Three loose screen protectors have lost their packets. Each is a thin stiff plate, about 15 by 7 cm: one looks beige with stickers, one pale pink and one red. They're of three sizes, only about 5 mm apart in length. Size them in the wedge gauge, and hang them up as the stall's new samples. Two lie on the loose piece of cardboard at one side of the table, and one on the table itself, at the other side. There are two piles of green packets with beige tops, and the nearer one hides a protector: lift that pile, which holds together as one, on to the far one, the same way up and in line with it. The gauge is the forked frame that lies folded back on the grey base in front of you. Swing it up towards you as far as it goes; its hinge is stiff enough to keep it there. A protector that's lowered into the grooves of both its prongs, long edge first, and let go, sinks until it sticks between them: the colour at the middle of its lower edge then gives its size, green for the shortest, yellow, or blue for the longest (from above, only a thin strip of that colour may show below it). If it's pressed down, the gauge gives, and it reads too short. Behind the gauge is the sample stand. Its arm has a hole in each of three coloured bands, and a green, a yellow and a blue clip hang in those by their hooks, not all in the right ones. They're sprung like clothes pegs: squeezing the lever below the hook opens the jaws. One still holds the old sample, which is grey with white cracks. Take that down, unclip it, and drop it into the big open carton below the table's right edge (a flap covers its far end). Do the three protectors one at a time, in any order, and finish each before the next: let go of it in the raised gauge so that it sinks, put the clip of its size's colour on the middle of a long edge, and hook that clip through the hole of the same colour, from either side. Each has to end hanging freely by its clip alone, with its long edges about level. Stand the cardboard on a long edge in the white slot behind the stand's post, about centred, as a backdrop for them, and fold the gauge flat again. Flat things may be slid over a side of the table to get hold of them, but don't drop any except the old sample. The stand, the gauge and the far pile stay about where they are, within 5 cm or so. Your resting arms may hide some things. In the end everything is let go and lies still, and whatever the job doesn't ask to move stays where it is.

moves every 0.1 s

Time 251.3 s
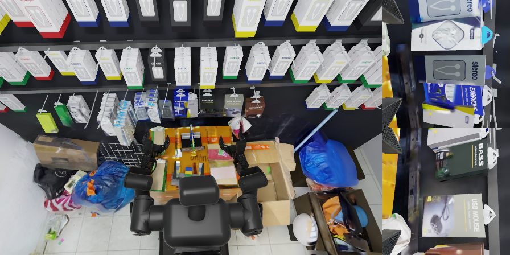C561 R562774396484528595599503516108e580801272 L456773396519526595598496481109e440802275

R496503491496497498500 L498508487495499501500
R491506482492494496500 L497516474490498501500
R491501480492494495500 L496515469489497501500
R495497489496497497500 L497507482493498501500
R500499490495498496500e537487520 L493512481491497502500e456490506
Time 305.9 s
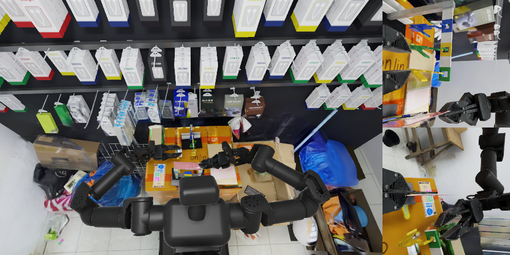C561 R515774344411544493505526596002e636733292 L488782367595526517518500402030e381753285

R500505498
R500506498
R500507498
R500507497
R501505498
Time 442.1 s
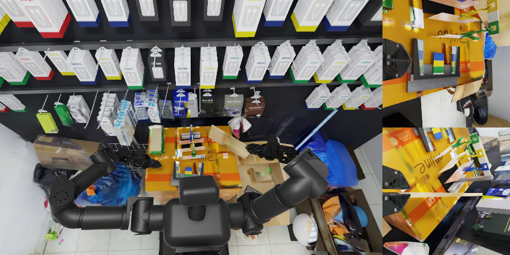C561 R583766368436564543557501582008e597663295 L459787346576564496494500400000e379706279

hold
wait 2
R491499512500495499493
R481499524500491500493
R475500529500490500493
R485501517500494500493
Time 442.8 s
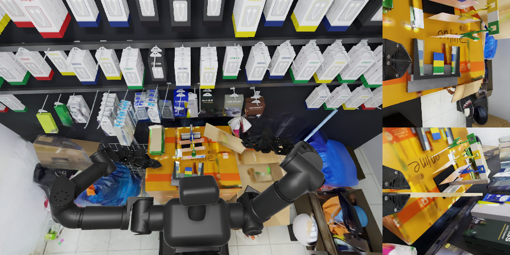C561 R577766376433564537548500588008e597665301 L459787346576564496494500400000e379706279

R485501517500494500493e505507509
R481500524500492500493e506511514
R475498530501490501493
R484500518500494501493
R485501517500494500493
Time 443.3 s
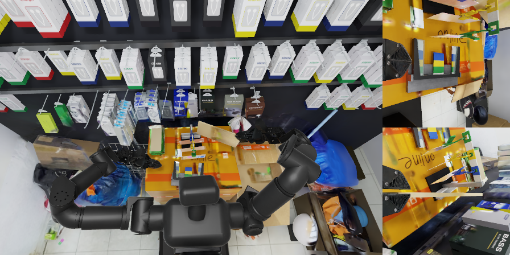C561 R570766386429564529538500592008e598669307 L459787346576564496494500400000e379706279

R481500524500492500493
R476500529500490500493
R485502518500494500493e502512515
R484501517500493500493e502513514
R479500522500491501493
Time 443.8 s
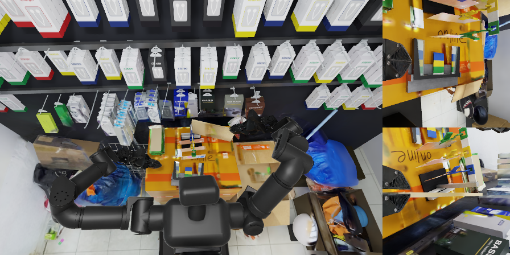C561 R562766396426565519525501597008e598675316 L459787346576564496494500400000e379706279

R473499526500490501493
R472502521500489500493
R469502520500488500493
R473502516500489500493
R472503515500489500493
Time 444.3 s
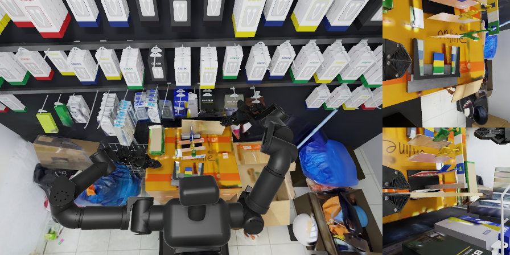C561 R549765407424564504506500600008e592685329 L459787346576564496494500400000e379706279

R472502515500489500493e490526521
R473502514500490500493e491526519
R477501508500494501493
R480503503500497501493
R484502500500497501493
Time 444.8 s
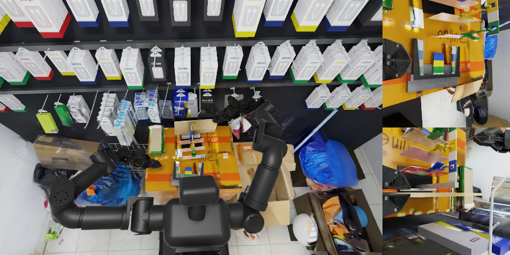C561 R536767412424564493491500600008e587694337 L459787346576564496494500400000e379706279

R489501500
R491500499
R491500498
R491500497
R492499498e504498498
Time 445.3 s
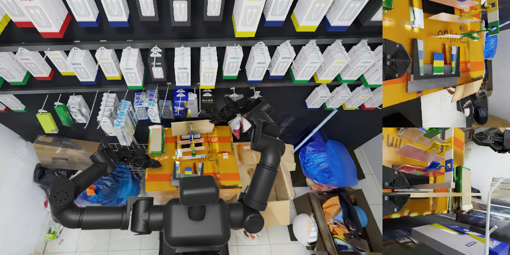C561 R532768412424564492490500600008e585694337 L459787346576564496494500400000e379706279

R492499498e505499498
R492497498
R495498498
R498498500
hold
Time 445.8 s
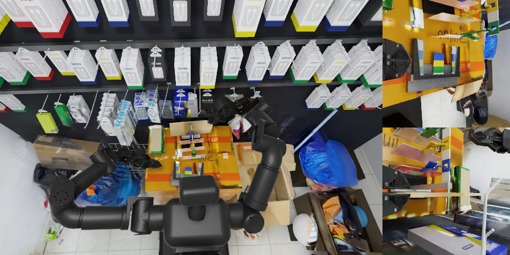C561 R530768411424564492490500600008e586694337 L459787346576564496494500400000e379706279

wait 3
R500502500
R500505500
R500507500
R500508500
R500508500
R501507500
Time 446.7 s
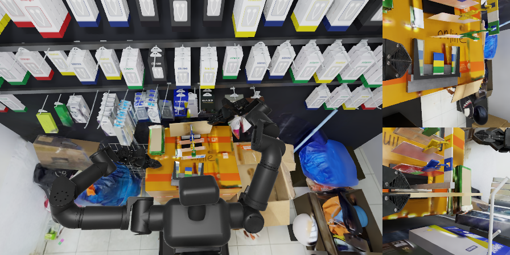C561 R529770411423564492490500600008e586695338 L459787346576564496494500400000e379706279

R501507500
R501508500
R501508500e506504500
R501509500e507505500
R500507500
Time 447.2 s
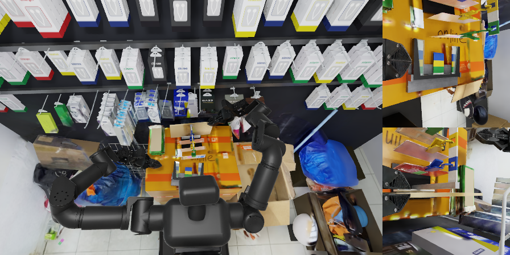C561 R530774411424564492490500599008e588698338 L459787346576564496494500400000e379706279

R500506500
R500507500
R500507500
R501507500
R501507500
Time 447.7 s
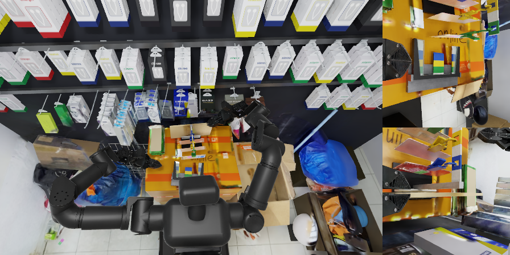C561 R529777411423564492490500599008e588699339 L459787346576564496494500400000e379706279

R501508500
R501508500
R501505500
R501504500
R500500500
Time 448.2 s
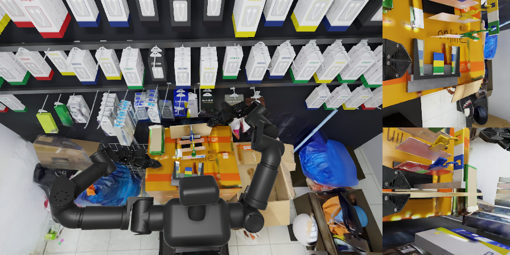C561 R529778412423564492490500599008e588700339 L459787346576564496494500400000e379706279

hold
hold
hold
hold
R500501500500500500517
R500500500500500500517
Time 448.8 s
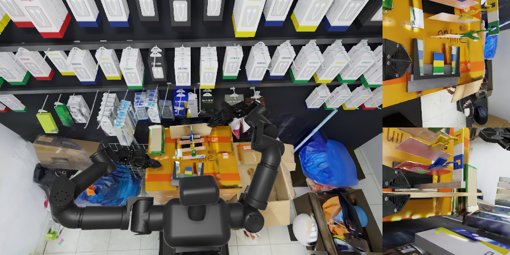C561 R529778412423564492490500599014e588700339 L459787346576564496494500400000e379706279

R500500500500500500515
R500501500500500500506
hold
hold
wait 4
R514488502
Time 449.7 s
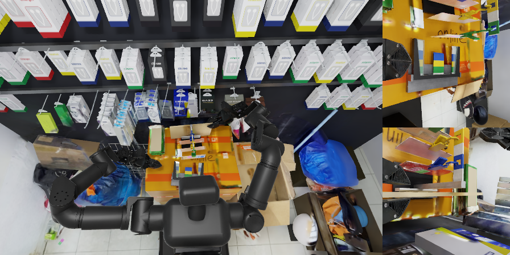C561 R530777411424564491489501599023e588700339 L459787346576564496494500400000e379706279

R528477503
R532472502
R529474496
R527475486
R528474480
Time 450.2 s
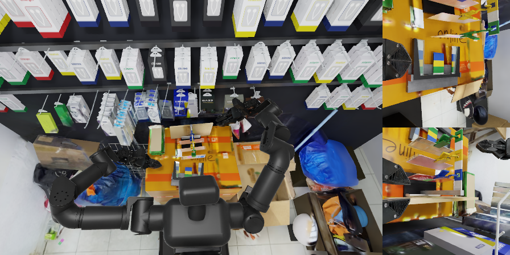C561 R544766407424564492490501599023e595694333 L459787346576564496494500400000e379706279

R517482486
R506492496e509497493
Re505502498
R499498500
hold
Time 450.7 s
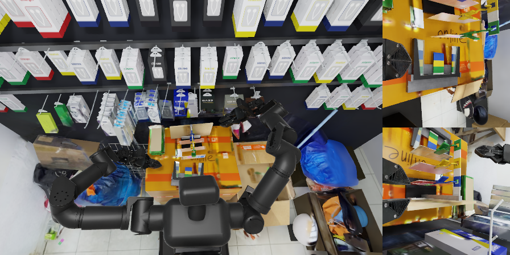C561 R547762405423564492490500599023e599691329 L459787346576564496494500400000e379706279

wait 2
L500500500500500500530
L500500500500500500530
L500500500500500500524
L500500500500500500509
hold
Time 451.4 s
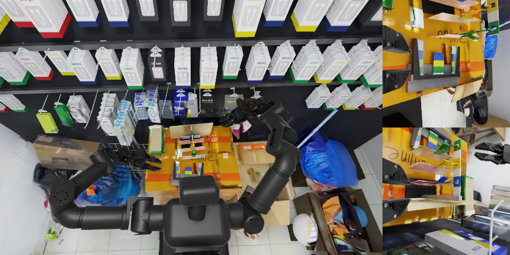C561 R547762405423564492490500599023e599691329 L459787346576564496494500400029e379706279

hold
hold
hold
hold
hold
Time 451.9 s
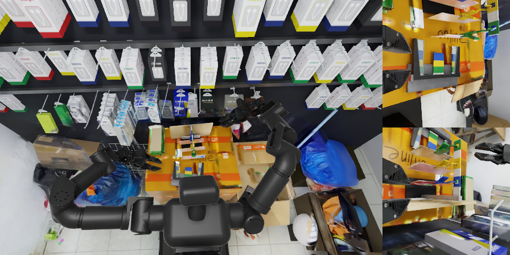C561 R547762405423564492490500599023e599691329 L459787346576564496494500400029e379706279

hold
hold
hold
hold
hold
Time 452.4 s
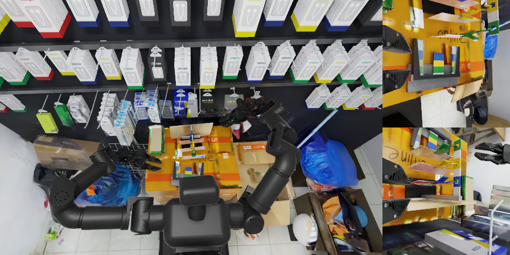C561 R547762405423564492490500599023e599691329 L459787346576564496494500400029e379706279

hold
hold
hold
hold
hold
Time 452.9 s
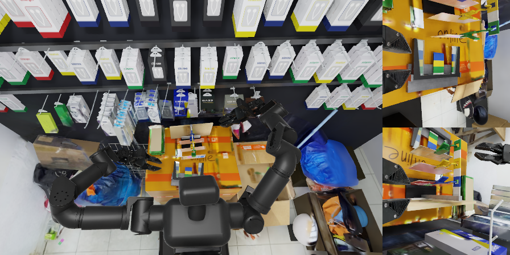C561 R547762405423564492490500599023e599691329 L459787346576564496494500400029e379706279

done
